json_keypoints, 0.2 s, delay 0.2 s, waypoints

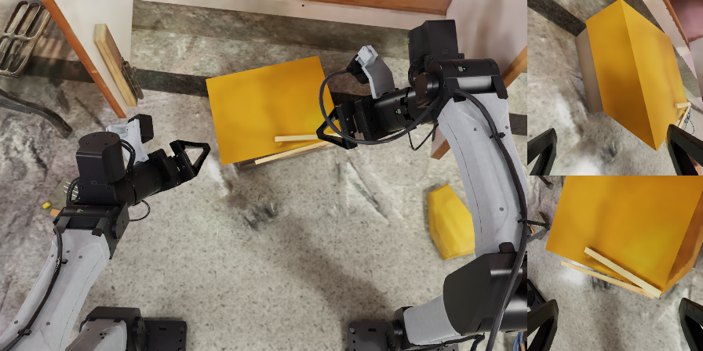R 338 -126 228, 18 61 -77, 50 -73 -46, 98. L 313 148 155, 64 -57 -52, -4 -70 72, 98. Camera -5 2 872, 36 1 -93, 1 -100 -1
{"right": {"points": [316.7, -199.2, 321.0, 308.8, -82.7, 255.8, 367.9, -169.3, 201.1]}, "left": {"points": [236.0, 216.3, 216.8, 310.8, 107.4, 196.8, 315.0, 189.4, 112.4]}}

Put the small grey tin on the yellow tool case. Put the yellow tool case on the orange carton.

{"right": {"points": [201.9, -209.4, 296.4, 208.4, -116.6, 200.2, 266.5, -217.4, 179.5]}, "left": {"points": [217.2, 248.9, 211.6, 323.2, 206.8, 141.9, 260.3, 293.6, 93.2]}}
